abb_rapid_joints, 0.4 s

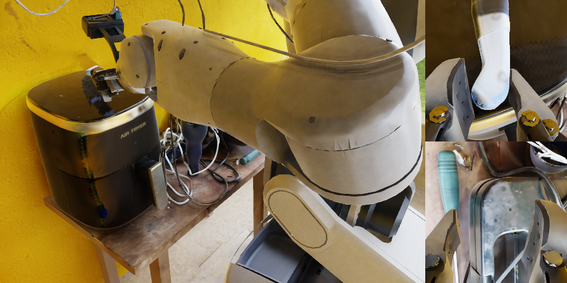R joints -57 -19 -1 -138 -85 2 39, 244 -81 153, 45 54 -71, 87 -8 49, 49. L joints 150 -40 -128 -139 32 1 -25, 365 331 349, 86 -25 -45, -28 -96 -1, 27. Camera -204 737 619, 52 -68 -52, -80 -61 0
T_ROB_R: MoveAbsJ [-57.2,-18.8,-1.2,-138.2,-85.2,2.4,38.8], vmax, fine, tool0;
T_ROB_R: g_MoveTo 48.9;
T_ROB_L: MoveAbsJ [149.8,-39.7,-127.6,-138.8,31.8,1.1,-24.6], vmax, fine, tool0;
T_ROB_L: g_MoveTo 27.2;

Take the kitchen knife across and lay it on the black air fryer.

T_ROB_R: MoveAbsJ [-64.7,-20.0,-7.0,-130.5,-97.7,13.6,35.3], vmax, fine, tool0;
T_ROB_R: g_MoveTo 43.7;
T_ROB_L: MoveAbsJ [148.0,-38.5,-121.5,-137.3,34.5,5.0,-21.4], vmax, fine, tool0;
T_ROB_L: g_MoveTo 0.0;
